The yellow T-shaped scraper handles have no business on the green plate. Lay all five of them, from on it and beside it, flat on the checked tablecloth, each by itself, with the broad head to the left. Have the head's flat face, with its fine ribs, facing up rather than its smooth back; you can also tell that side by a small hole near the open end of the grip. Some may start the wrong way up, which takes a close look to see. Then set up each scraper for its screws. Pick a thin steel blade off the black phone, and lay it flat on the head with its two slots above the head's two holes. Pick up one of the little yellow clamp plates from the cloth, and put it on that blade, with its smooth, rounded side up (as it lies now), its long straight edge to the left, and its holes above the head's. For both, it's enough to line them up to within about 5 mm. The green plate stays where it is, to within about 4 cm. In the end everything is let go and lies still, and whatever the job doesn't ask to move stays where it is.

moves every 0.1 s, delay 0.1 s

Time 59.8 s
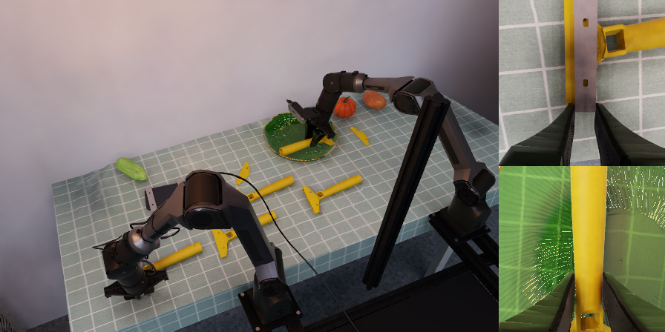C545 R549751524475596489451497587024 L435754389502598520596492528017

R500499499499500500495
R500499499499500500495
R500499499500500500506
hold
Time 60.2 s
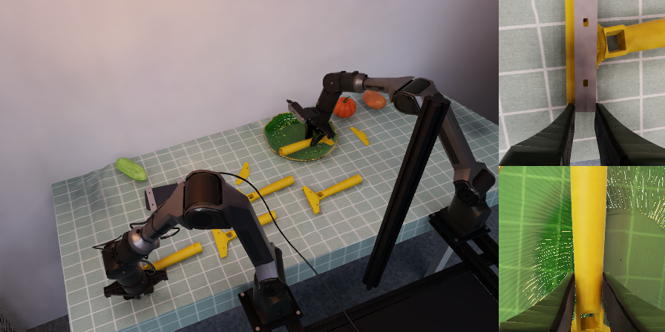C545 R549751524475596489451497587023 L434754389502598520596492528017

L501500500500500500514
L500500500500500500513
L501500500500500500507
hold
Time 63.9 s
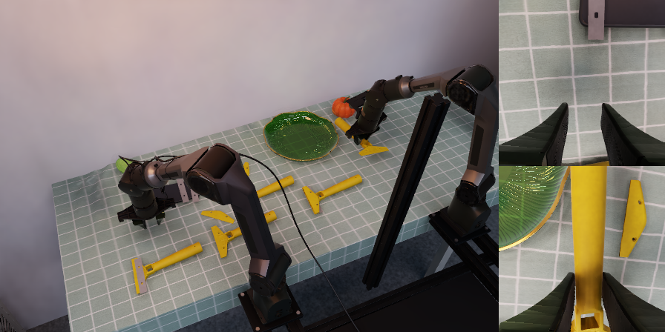C545 R588742517498597523587491548023 L434744437498598519595496531029

R514503500501525498500 L497502513498499502500
R513504500500526498500 L497502512
R513504500500526498500 L497502511
R512505500499526498500 L496502511
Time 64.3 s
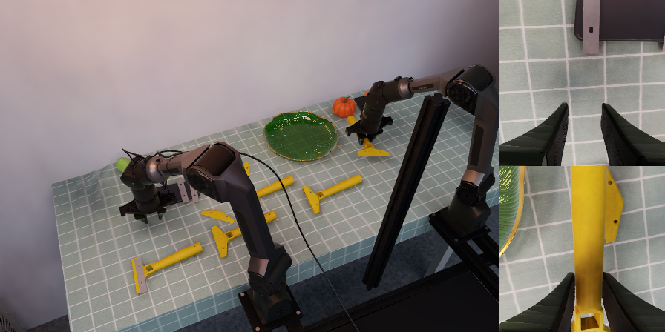C545 R591742516505597523597490521023 L434744441497598518595497532029

R511505502500525498500 L496502510
R509504503500525498500 L497503510
R508504503500525498500 L497503509499499501500
R508504503500525498500 L497503509
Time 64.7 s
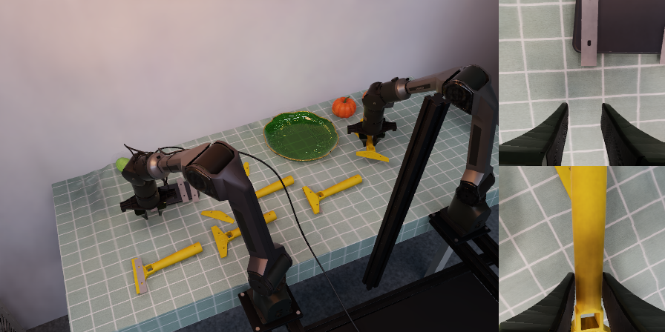C545 R595744516513597519599488493023 L433744444496598518595497532029

R508504503500525498500 L497502509
R508504502499526499500 L497502509499499502500
R507504502499526499500 L497502508
R508505502499527499500 L497503507
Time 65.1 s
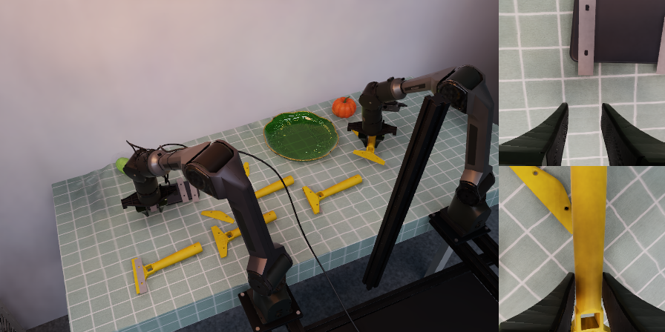C545 R597745515520597514592486464023 L434745447496598518594498533029

R508505501499527499500 L496503507
R507505501498528499500 L496503507498500502500
R506505501498528500500 L496502508
R506506501498528500500 L496502507
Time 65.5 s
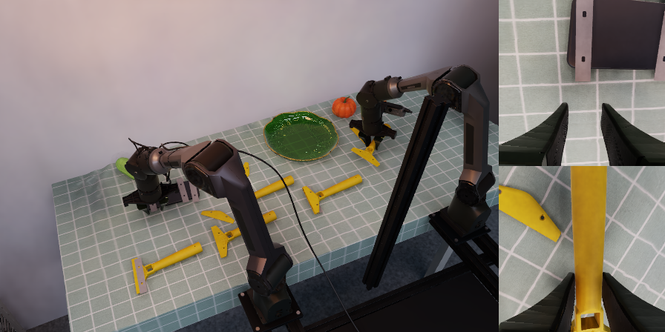C545 R599746515524597507578486439023 L433745450495598517594499533029

R506506501498527499500 L496503506499499502500
R504506501498525499500 L496504506
R503505501498523499500 L496504506
R503504501499519500500 L496504505
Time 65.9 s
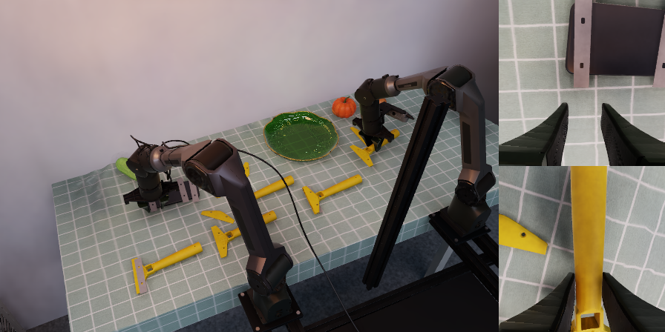C545 R600748515525597500559485421023 L433746451495598516594499534029

R503503501499515500500 L495504505
R502503501499510500500 L495503503
R502502501498506499500 L495502502
R502502502498503499500 L496502502
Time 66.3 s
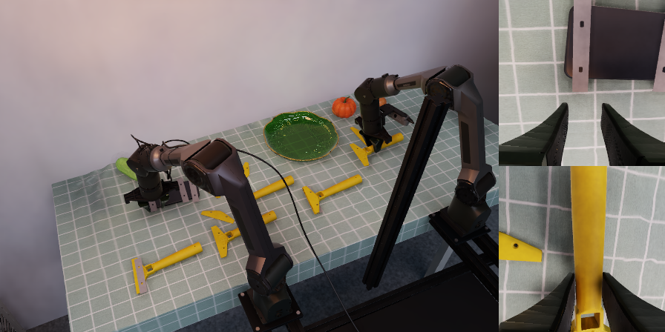C545 R600748515524597497550485415023 L433746452495599516594499534029

R502501502 L496501502
R502501502 L496501502
R502501502 L496501501
R502501501 L498501500
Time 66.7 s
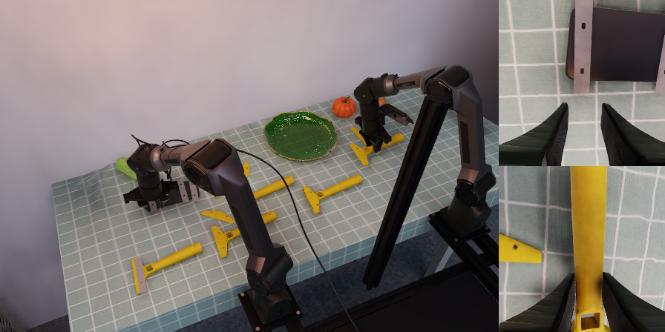C545 R600749515525597496548484414023 L433746452494598516594500534029

hold
hold
hold
hold
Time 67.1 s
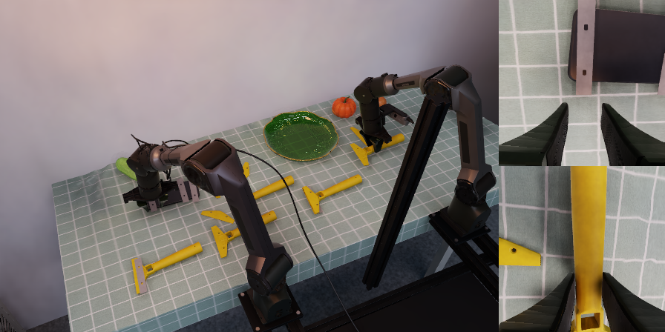C545 R600749515525597495547483414023 L432747452493598516594501534029

R500505502501500501500 L500505500
R501509503502500501500 L500509501501501501500
R501514503 L499517502
R501518502 L500523502501502501500
R501515501 L502523502
R501511501502499500500 L503519502
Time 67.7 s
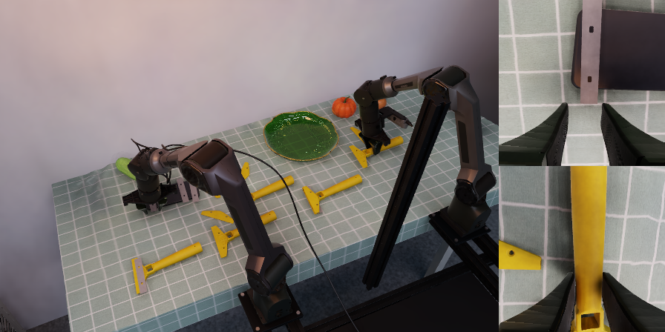C545 R600753516524597496547484413024 L430752453491598517594503533029

R502507501 L504512501
R502506501 L504508500
R501505501 L504505499
R501505501 L505504499
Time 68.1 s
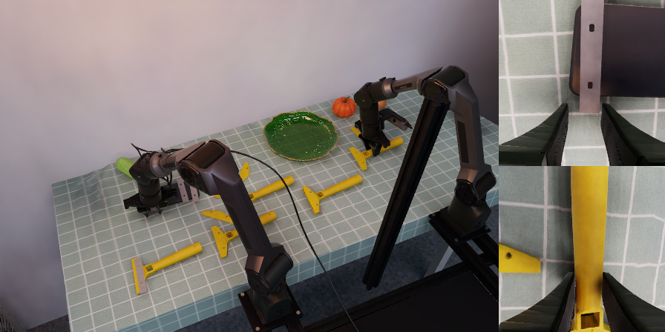C545 R600753516524597496547485413024 L430755454490598517594504533029

R501504501501499500517 L505504499
R501504501501499500517 L505504499
R501503500501499500509 L505504498500500498495
L504503499500500498495
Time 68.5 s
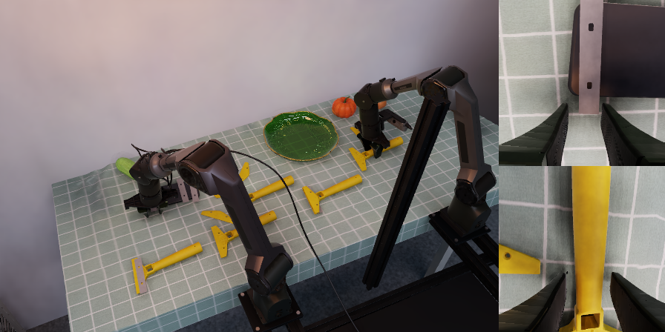C545 R600754516524597497547486413039 L431755454491598517594503533028

R500496500 L502501499500500499492
R498490500 L501501499500500500492
R497484502500496501500 L501500499500500500492
R496478504499492501500 L500500500500500500492
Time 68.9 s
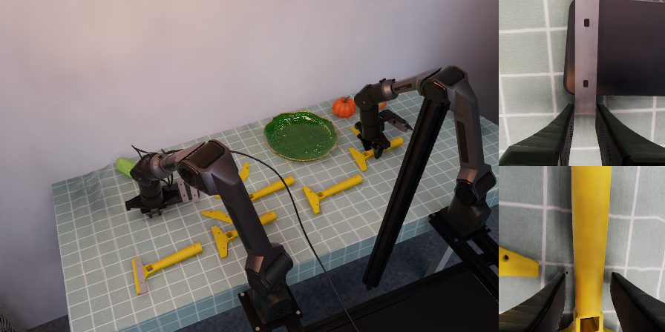C545 R601754516524597497548486413040 L432756454492598518594502533017

R495477509499486502500 L500493500500500500493
R495480513498482503500 L500486500500500500495
R496484513498482503500 L510482490500500499495
R497487511498483503500 L519480480500500499506
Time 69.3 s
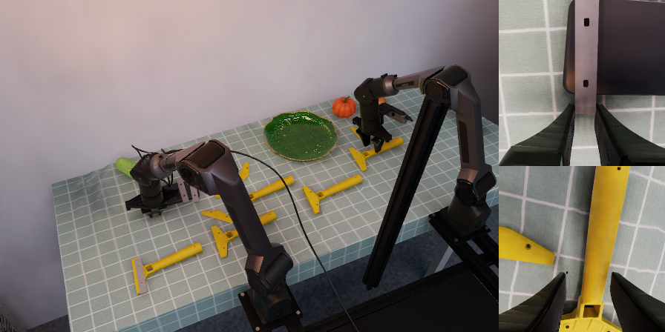C545 R599750519522598500562485423040 L432754453492598518595502532017

R498489508498486503500 L522483477
R498490508498486503500 L525488473
R497490508499486503500 L527490471501500499500
R496490508499487503500 L525491472
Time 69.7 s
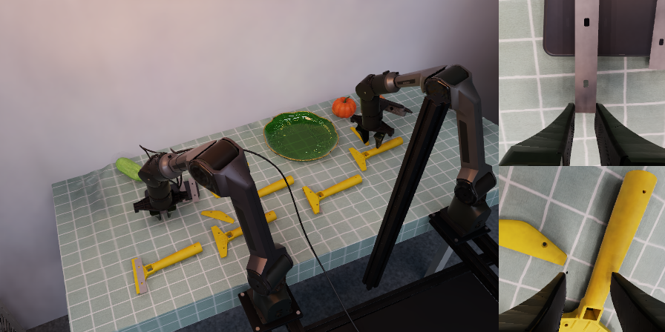C545 R600749522521598500574484435040 L442750445495598517595500531017

R496491508499486504500 L524492472
R495491510499484505500 L524492471501499500500
R495491508499487504500 L517493477
R494491510499486505500 L518494478
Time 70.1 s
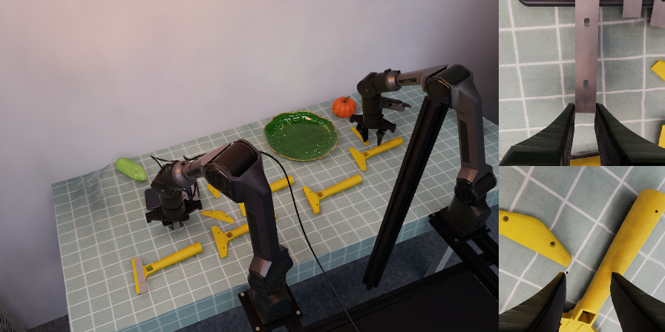C545 R600748523519598501584484449040 L452748436496598517595498531017

R494491511499484506500 L520494476502499500500
R494492511499481506500 L522495474
R493492511499480506500 L522495475501500499500
R493492511499480506500 L519496477
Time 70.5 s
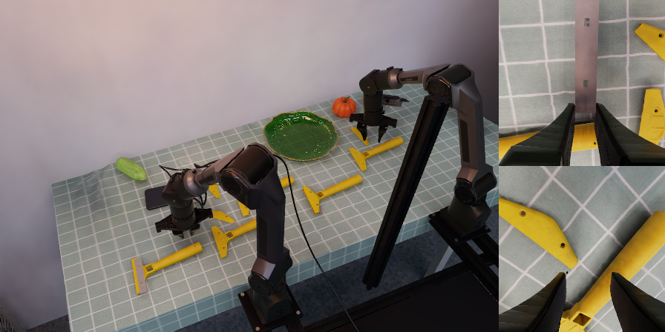C545 R600748526516599501593485466040 L460746428497598518595497531017

R493492511499480506500 L518496479
R493493511499479506500 L517497480501500499500
R493494511499479506500 L516498482
R494494510499479506500 L515498484501500498500
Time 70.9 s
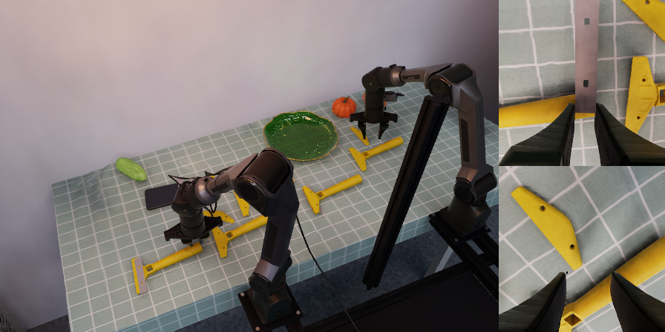C545 R600747528513599500598488486040 L465746422497598519595497531017

R494495510499480506500 L514498485
R494496509499480505500 L514499486500500498500
R494497509499480505500 L514499487500500497500
R494498508498480505500 L513500488500500497500
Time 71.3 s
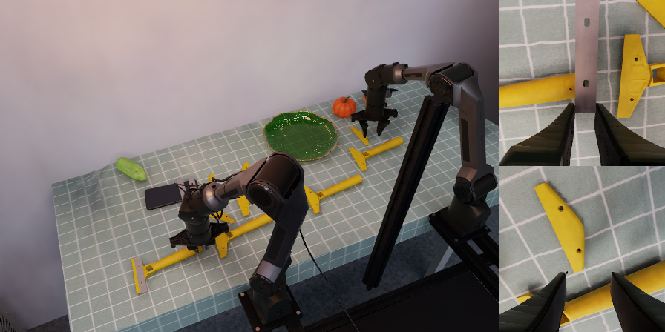C545 R599746530509600500599492510040 L469746417498598519595496530017

R494498508498481506500 L511500489
R494498507499486505500 L509499492
R494498505500489504500 L508499493501499498500
R494498505500489504500 L508500494
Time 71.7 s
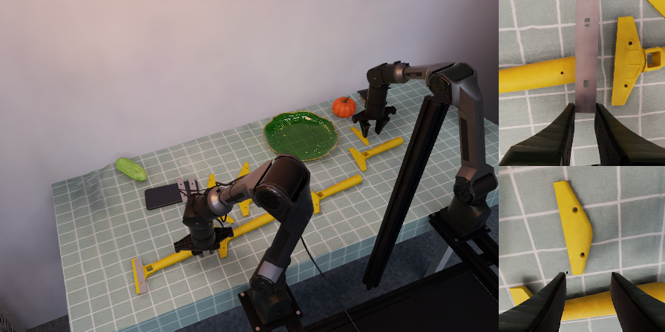C545 R599747531506600498596495529040 L472746414499598519595495530017

R494498505500491504500 L507500494501500497500
R494497505500492504500 L507501494
R494497505500494504500 L507502494
R495496504501496504500 L506502496
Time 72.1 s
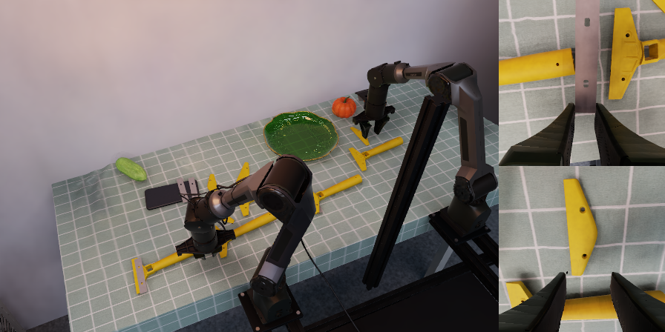C545 R599748531504600497592497539040 L474746413501598520595493530017

R495496504501498503500 L504500498
R495496504501500503500
R495496503501500503500
R495496503
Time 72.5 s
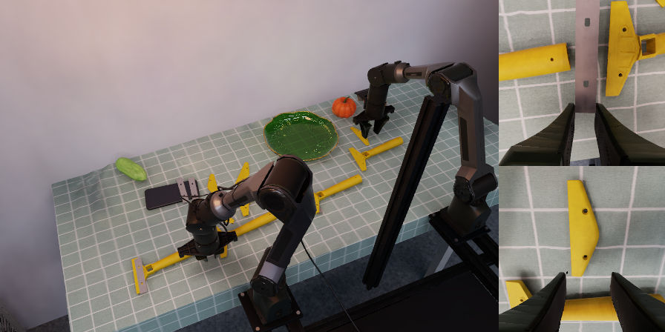C545 R599748531503600497591498541040 L475747412502598520595492530017

R496496503
R497497503
R498497502
R499498501
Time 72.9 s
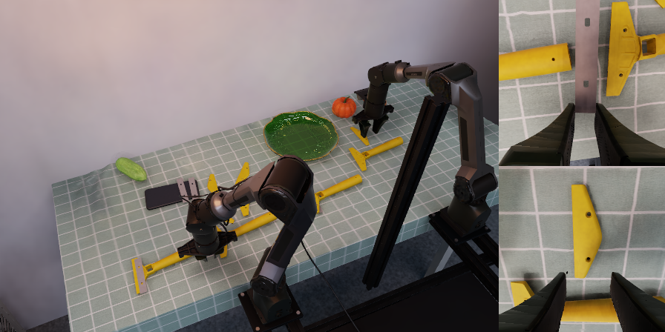C545 R598747532501600497591500541040 L474747412501598520595492530017

hold
hold
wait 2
R499503501 L506502502
R499508501502500500500 L512503505
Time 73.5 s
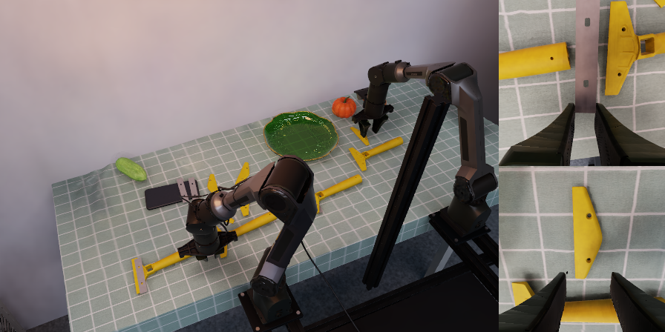C545 R598747532501600497591500541040 L475747412502598521595492530017

R498516500 L522509509501499501500
R499525498502500500500 L529513513502499503500
R500526496 L520517511502499503500
R501524495 L510517507501498503500
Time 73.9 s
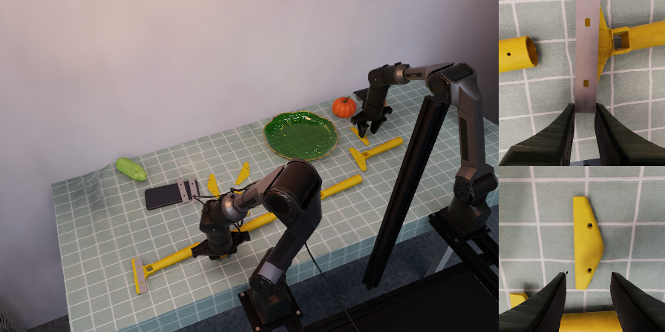C545 R597750534499600501591500541040 L484750414503598521595490530017

R501518495 L500513505501499503500
R502513495498499498500 L498510503
R502510495498499498500 L497506502
R502509494498500498500 L498504501
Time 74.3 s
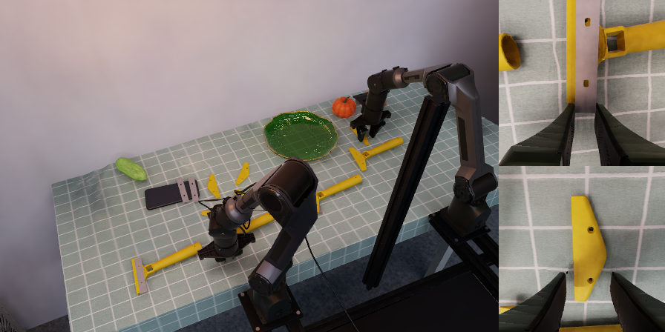C545 R597754534499600502591501541040 L486754416501597523594491532017

R502509494498500498500 L498502500
R502508494498500498500 L499502500
R502508494498499497495 L499502500
R502507495498500498495 L499502500
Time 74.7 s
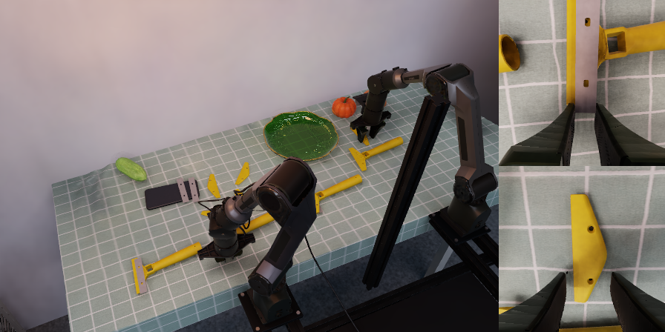C545 R597755533499600501591500541038 L485754416501597523594492532017

R501504497499500498492 L499502500499501501514
R501502498499500499492 L499501500499500501513
R501501499500499499492 L499501499500500500507
R500501499500499500492
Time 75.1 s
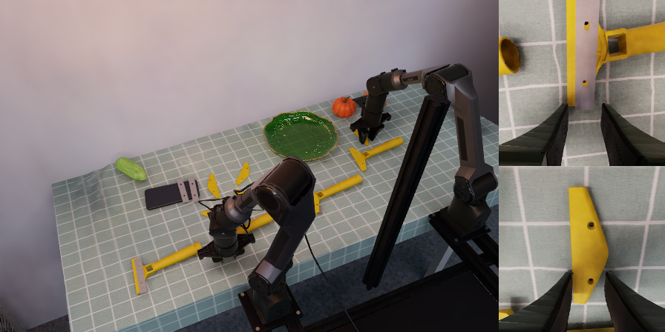C545 R597756533500600501591500541028 L485754416500597523595493531029

R500496499499500500492 L500494499
R500491499499500500492 L500487500
R500481499500500500495 L492483513
R499472500500500500495 L485481527500500501500
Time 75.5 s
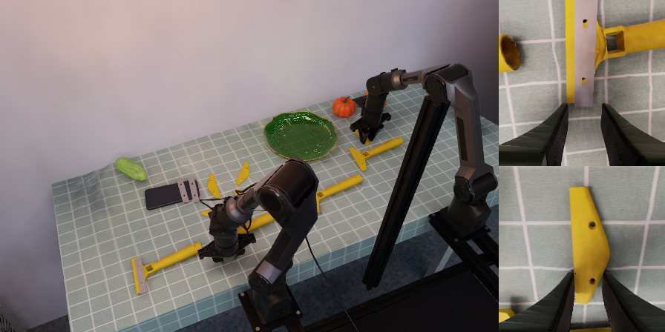C545 R598755532501600500591499541024 L485752416501598522595492531029

R498469502501500501506 L482482531
R498472504 L482487533
R498477503 L482490535499501500500
R499482503 L484492530
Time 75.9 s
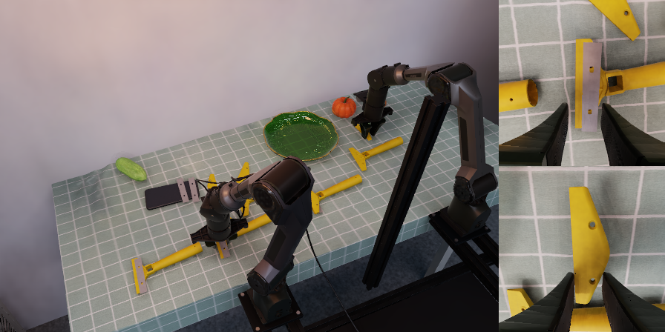C545 R598749532501600500591499541025 L480748425499598522595494531029

R499486503 L483492531
R498489503 L483492533
R498490503 L482492535500501501500
R498490503 L482493535
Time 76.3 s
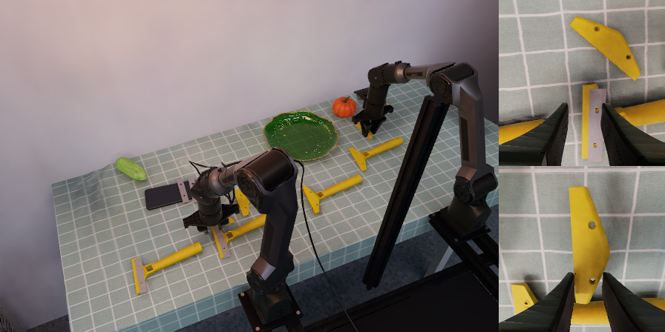C545 R598747532501600499591499541025 L474747436499598521595494530029

R498492503 L484494532
R498495501 L485494529499501501500
R499498500 L486495526
L487495524
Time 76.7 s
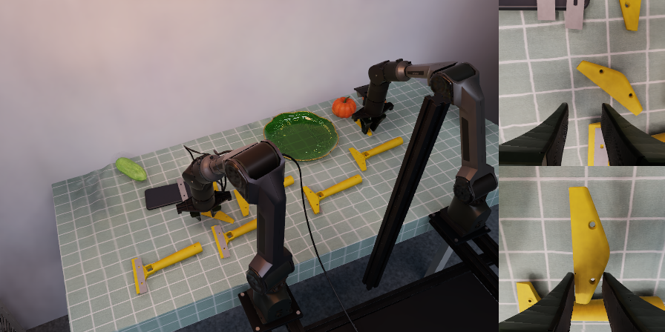C545 R597745533501600501591499541025 L468746447498598520596496529029

L488495522500502501500
L489495521
L490496519
L491496518499501501500
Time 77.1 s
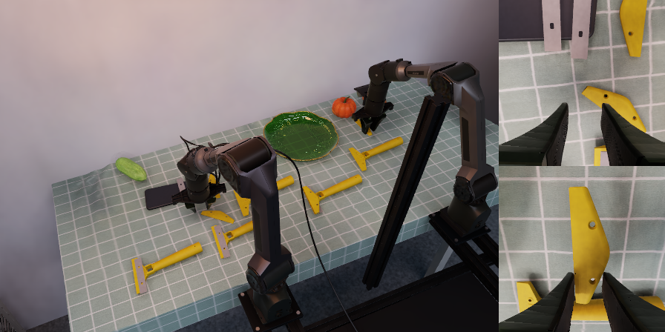C545 R597745533501600501591499541025 L465746452498598520596496528029

L492496516
L493496514
L494496510
L495497509500501501500
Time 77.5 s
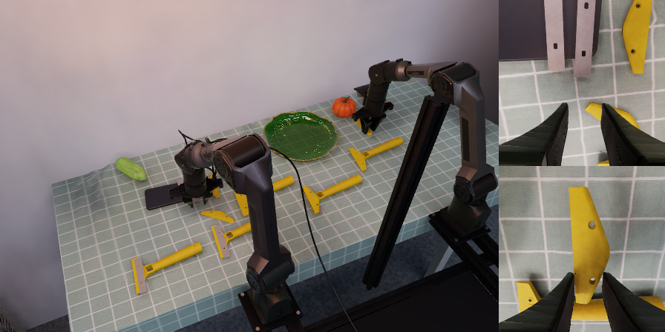C545 R597745533500600501591499541025 L463747457498598519596497527029

L495497510
L495496510
L495497509500501501500
L495498509
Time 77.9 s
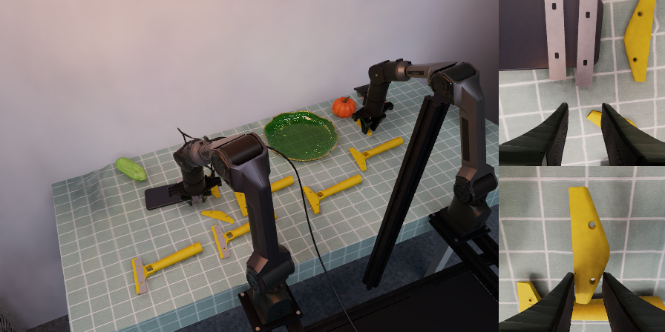C545 R597745533500600501591499541025 L462747459498598518596497527029

L496498507
L497497505
L498495504
L498495503
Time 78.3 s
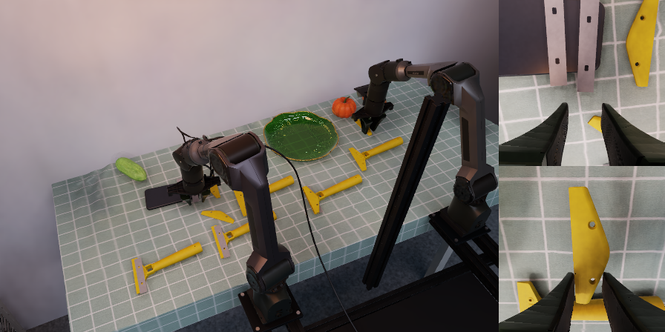C545 R597745533500600501591499541025 L461748460498598518596498526029

L498495503
L499496503
L499497502
L500498501
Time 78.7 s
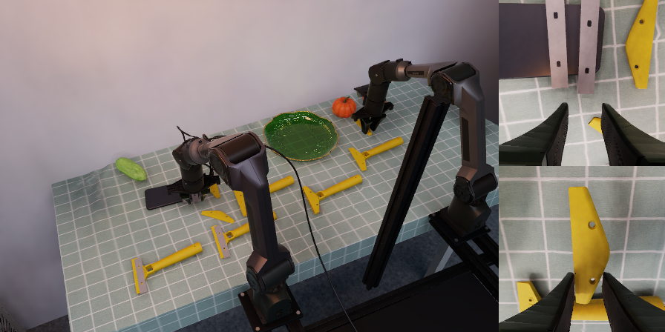C545 R597745533500600501591499541025 L461747460497598518596498526029

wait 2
L500503501501501501500
L501507502
L502515503502502501500
L502523505502502501500
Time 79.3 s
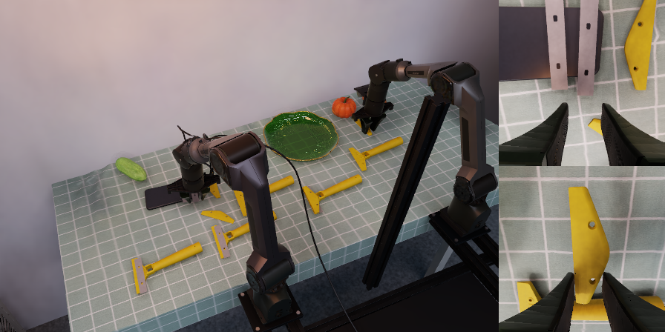C545 R597745533500600501591499541025 L461748461497598519597498526029

L502523503
L502520502
L501513501
L501510500
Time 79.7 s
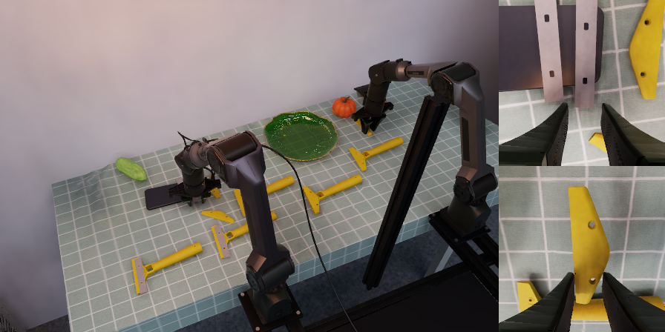C545 R597745533500600501591499541025 L461753463496598520597499524029

L502508499
L502506499
L502505499
L502505498
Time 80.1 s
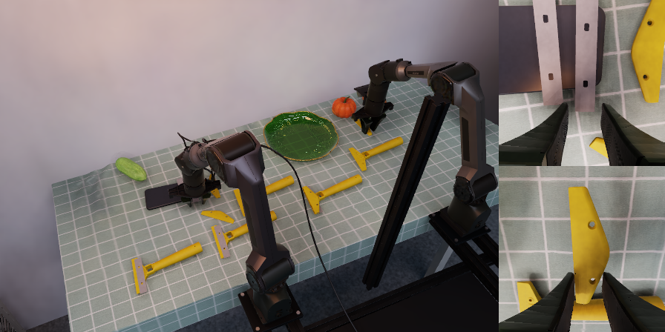C545 R597745533500600501591499541025 L461754463496598520597499524029

L502505498500500499495
L502505498500500499495
L501504499500500499492
L500503499500500500492
L500501499500500500492
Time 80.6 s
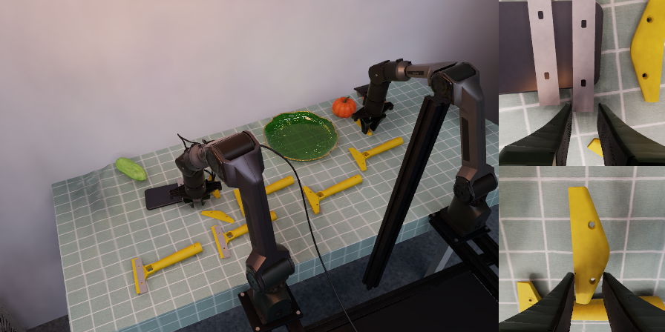C545 R597745533500600501591499541025 L461755463497598520597498523018

L500501499500500500492
L500500499500500500493
L500500500500500500495
L501500499500500500495
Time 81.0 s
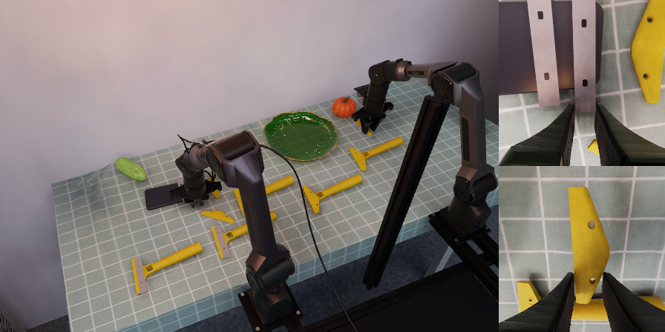C545 R597745533500600501591499541025 L461755463497598521597498523017

L501500499500500500506
L500501499
L500500499
L501500500
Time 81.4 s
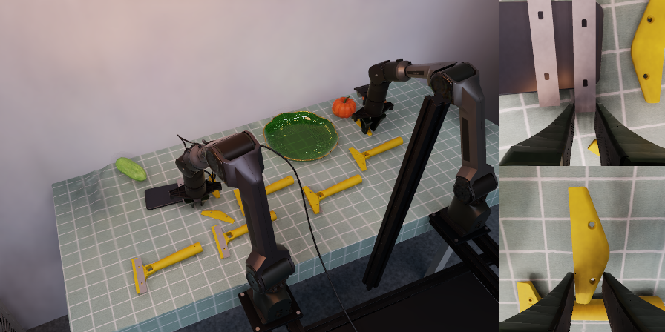C545 R597745533500600501591499541025 L461755463496598521597499523017

L501494500
L501487500
L511481493499499499500
L520477488
L527480484500499499500
L530485483
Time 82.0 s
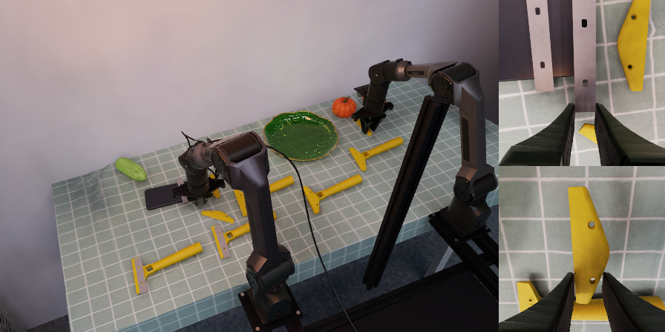C545 R597745533500600501591499541025 L466750460497598521597498525017

L528489484500499498500
L526490486
L523491488500498499500
L522492490500497498500
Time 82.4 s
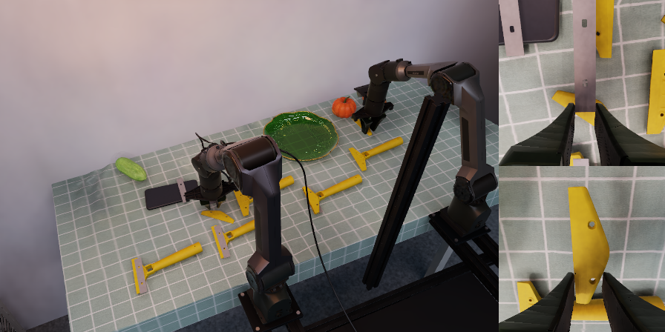C545 R597745533500600501591499541025 L476747454499598520597496525017

L519494491500497498500
L517494492
L516495492
L515496493501498499500
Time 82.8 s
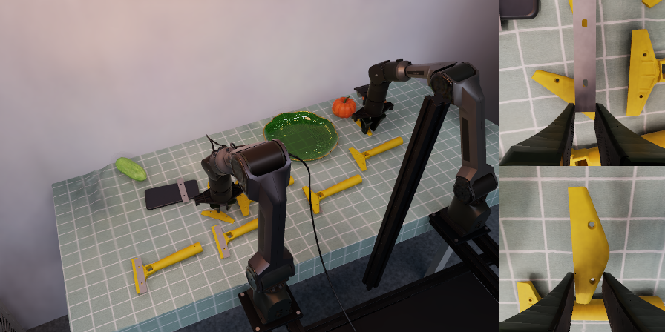C545 R597745533500600501591499541025 L482746451500598519596495527017

L512497494
L510497496501498499500
L506496500
L505496501
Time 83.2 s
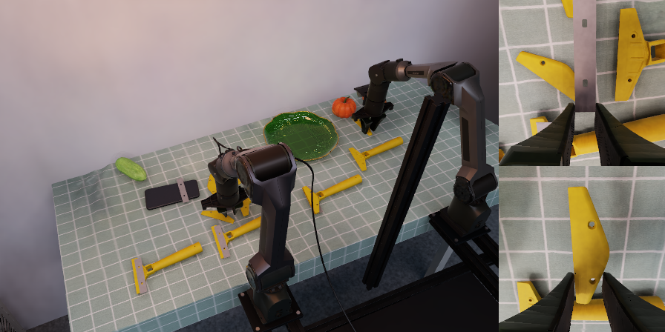C545 R597745533500600501591499541025 L486747447502598518596493528017

L506497501502498499500
L505498501
L504499501
L504500501502498500500
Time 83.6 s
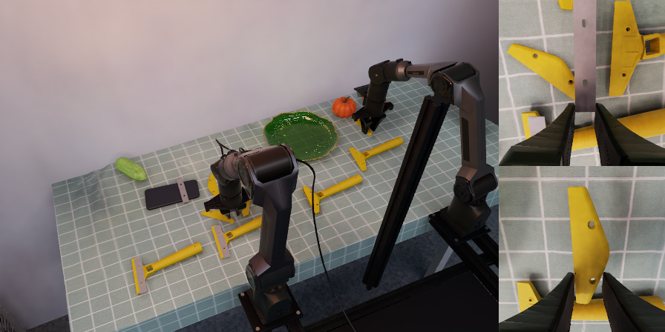C545 R597745533500600501591499541025 L488747446503598518595492529017

L502499502
L500498504
L499497505
L499496505
